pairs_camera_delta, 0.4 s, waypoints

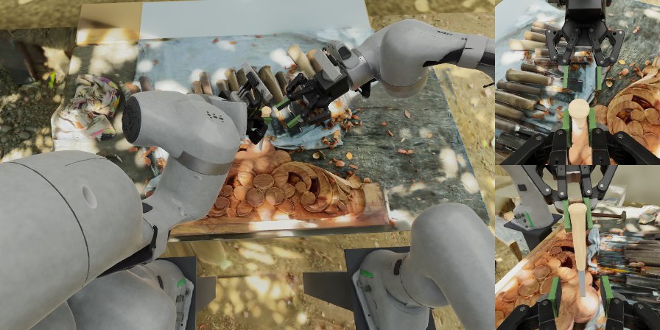R 97 -128 758, -83 54 16, -47 -82 31, 50. L 36 -113 699, 61 -14 78, 55 79 -28, 21. Camera 862, 0 -34 -94

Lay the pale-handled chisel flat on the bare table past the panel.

R: position x=-3 y=-2 z=-4 rotation rx=+0.1 ry=-1.5 rz=+0.4 grip=-1 | L: position x=+1 y=-1 z=-4 rotation rx=+0.3 ry=+0.3 rz=-0.1 grip=-21
